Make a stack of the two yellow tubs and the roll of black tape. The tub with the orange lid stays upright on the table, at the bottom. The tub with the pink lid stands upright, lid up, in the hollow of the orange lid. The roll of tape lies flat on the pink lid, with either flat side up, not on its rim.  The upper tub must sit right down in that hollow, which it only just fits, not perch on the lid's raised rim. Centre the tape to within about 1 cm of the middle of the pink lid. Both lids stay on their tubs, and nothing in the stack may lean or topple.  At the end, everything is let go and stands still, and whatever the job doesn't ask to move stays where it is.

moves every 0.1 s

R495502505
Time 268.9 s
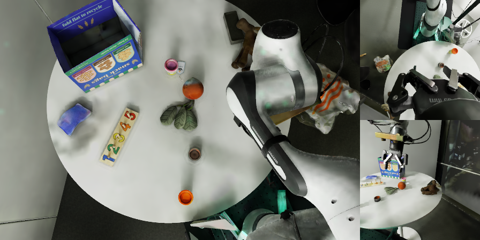C576 R557730304507595469411492455087e583646213

R490505511501500500500
R476512526503499501500
R462517540505499501500
R449522554507498502500
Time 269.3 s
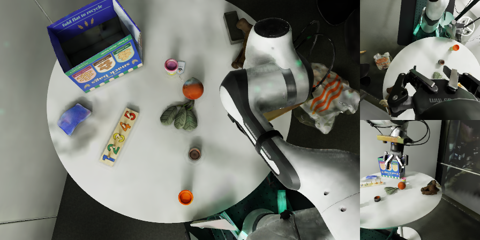C576 R552734310507596473412493452087e581645217

R441526562508498502500
R437528568509498503500
R436528570510498503500
R436528570510498504500
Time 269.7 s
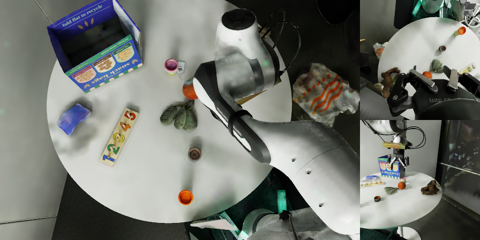C576 R535742328505598483415496448087e575645232

R436527570511498504500
R436528570510499504500
R436529569510499504500
R437534568509499503500
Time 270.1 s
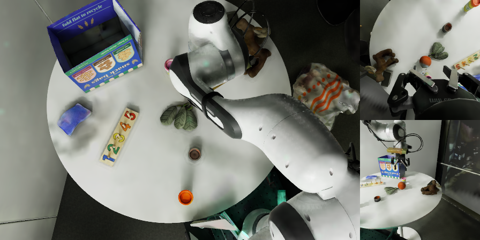C576 R517751346502600495417498445087e566648247

R439539568508499502500
R445543563505500501500
R451546559503501500500
R461543550
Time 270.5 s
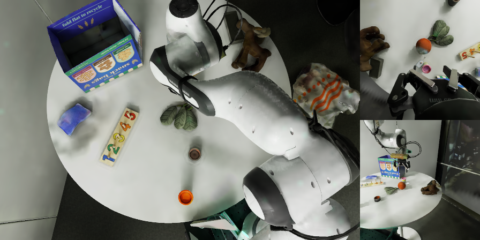C576 R502763361499600499417499444087e557655263

R468539543
R477529532
R483519525
R489508517
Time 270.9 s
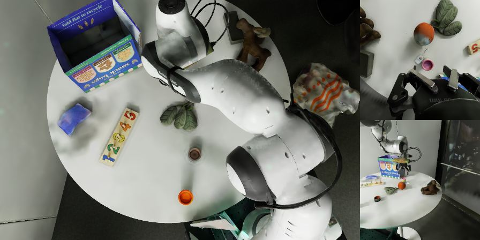C576 R496774369499600498417499444087e551663273

R493501512
R496497508
R497496506
R498498504
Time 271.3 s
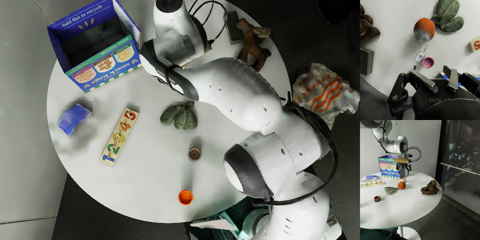C576 R494773371500600500417500444087e551664274

R499500502
hold
hold
hold
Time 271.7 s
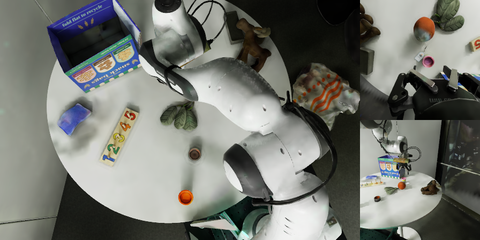C576 R494773371500600500417500445087e550664275

hold
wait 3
R499505499
R498511499
R498523498
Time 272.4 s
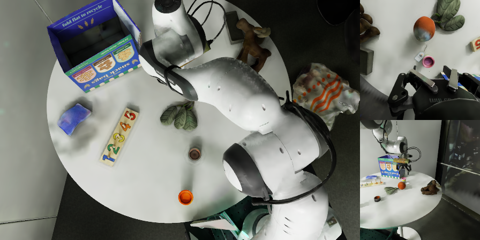C576 R494775371500600500417500445087e550665275

R498533498
R498536497
R499535497
R500526497
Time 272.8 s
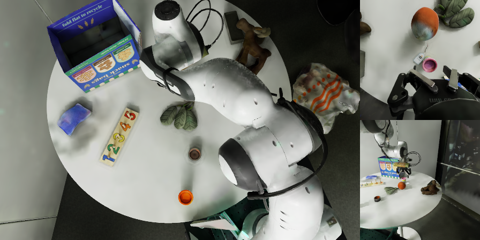C576 R493784372500600500417500445087e548668278

R501518497
R501509497
R501503497
R502500496
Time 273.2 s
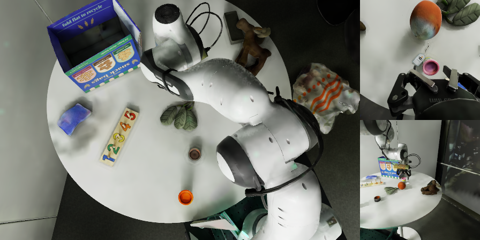C576 R493788372500600500417500445087e548670279

R502499496
R502499496
R502499496
R502499496
R502499496
R502498496
R502497497
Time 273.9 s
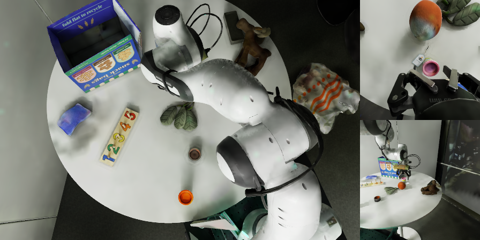C576 R493789371500600500417500445087e548670279

R501497498
R501497499
R501498499
hold
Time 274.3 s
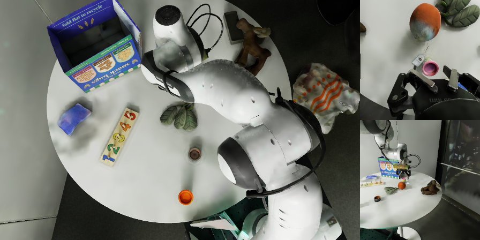C576 R493788371500600500417500445087e548669279

hold
hold
hold
hold
R500501501500500500460
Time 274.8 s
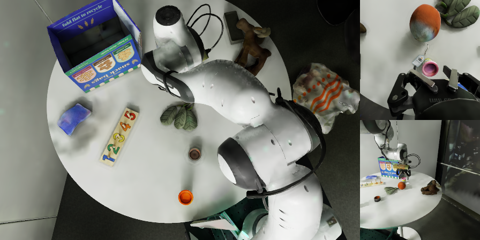C576 R494788370500600500417500445086e548669278

R500501501500500500460
R500501501500500500460
R500501501500500500460
R500501501500500500460
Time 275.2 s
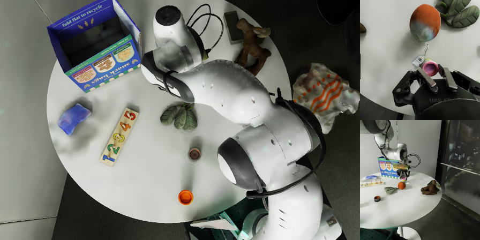C576 R494788370500600500417500445053e548669278

R500501501500500500460
R500501501500500500460
R500501501500500500460
R500501501500500500460
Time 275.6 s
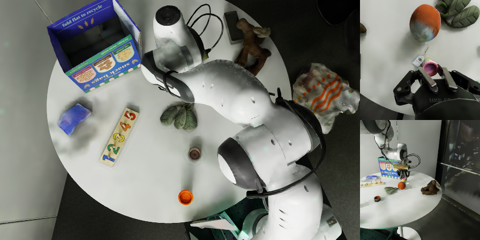C576 R494788371500600500417500445051e548668278

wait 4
R500493501
R499486501
R500465500
R499445499
R502433484
R504428469
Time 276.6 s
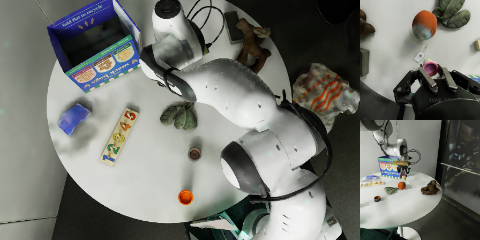C576 R493776371500600502417501445051e550665275

R507444443497498500490
R510463422496497501490
R513481404494495502490
R514490395493493503490
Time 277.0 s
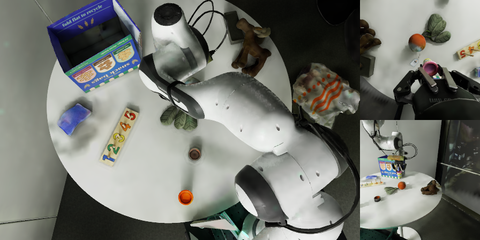C576 R495766354500600499418499442051e555655262

R514493394493491505490
R514493396493489506490
R515492398493487507490
R515492399493486508490
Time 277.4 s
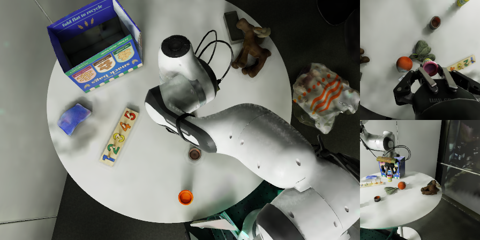C576 R498766326498599490424491436051e563648246

R514492401494486508490
R514491401494486508490
R513491402494487508490
R513491402494487508490
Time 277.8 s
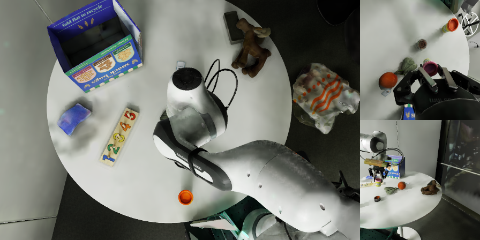C576 R501766300494598482433482428051e572645230

R514491402495488507490
R515490402495488506490
R514491408497491505490
R513492414498493505490
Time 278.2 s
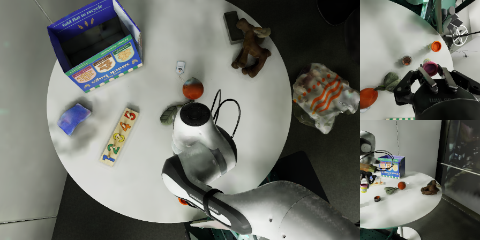C576 R504766273492597475440476424051e583646215

R512498429499495504490
R510503442500497503490
R508506461
R504508475
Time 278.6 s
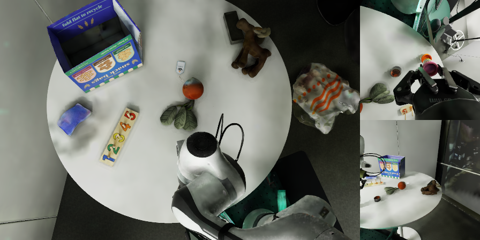C576 R508769257492596474444474421051e593649205

R500504488
R497501494
R495498497
R494496497
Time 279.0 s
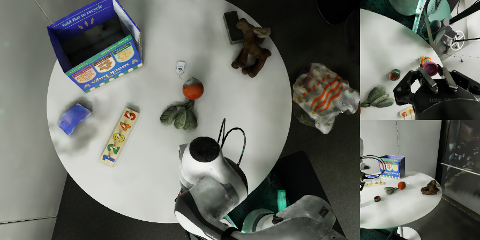C576 R509771256492596474444474422051e595650204

R494496498
R494496497
R495496498
R497496499
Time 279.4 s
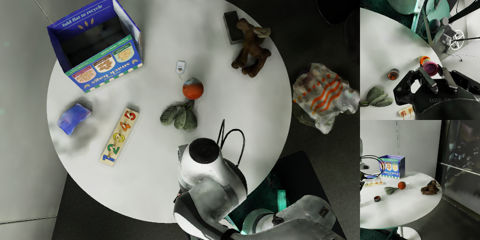C576 R508770255491596474444474422051e595650204

R499497500
hold
hold
hold
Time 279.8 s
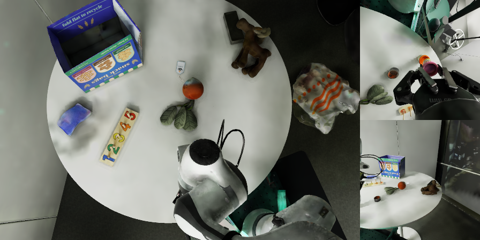C576 R507769255490596475444474422051e595651203

R502501500
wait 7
R501505498
R501509497
R501512497
R500513499
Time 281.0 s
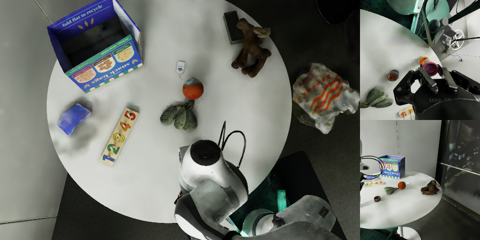C576 R509771254491596474443474422051e595651203

R498513501
R497512503
R497510505
R497508507
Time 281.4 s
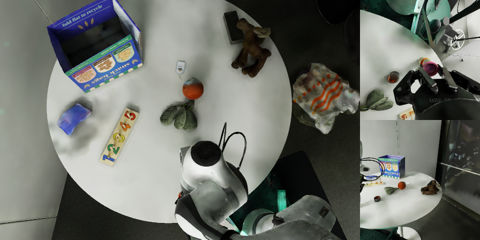C576 R509773254491596474442474423051e594650204

R498506508503499500490
R498505508505499500490
R498506506510499497490
R498506503514499495490e499506483
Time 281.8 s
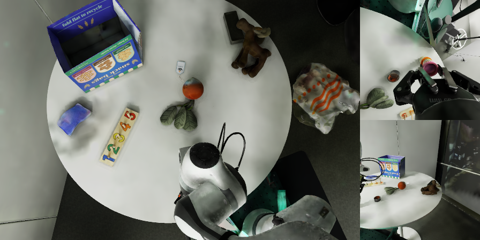C576 R508774254492597478443477421051e593650203

R498507501517499494490e502508478
R499506500519500494490
R500505501518500495490
R501504502517500495490
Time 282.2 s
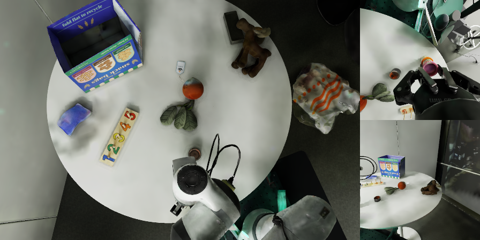C576 R507776253497599490442490419051e593652198

R501502503512500497490
R501502504508500499490
R501501505505500500490
R501501505504500500490
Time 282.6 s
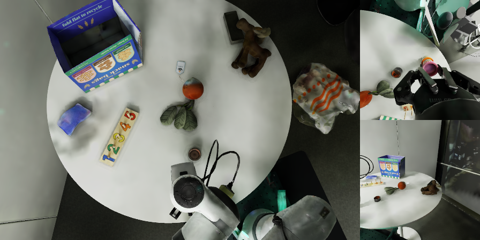C576 R508776252500600497442498419051e594653195

R501501504503500500490
R500501504503500500490
R500501503
hold
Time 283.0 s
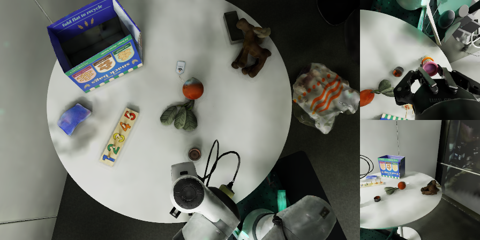C576 R508776254500600500442500419051e594653195

hold
hold
hold
hold
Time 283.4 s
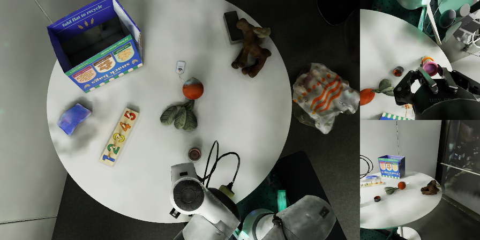C576 R508776254500600501442501419051e594653195

hold
hold
R500501499500500500528
R500501499500500500528
R500501499500500500528
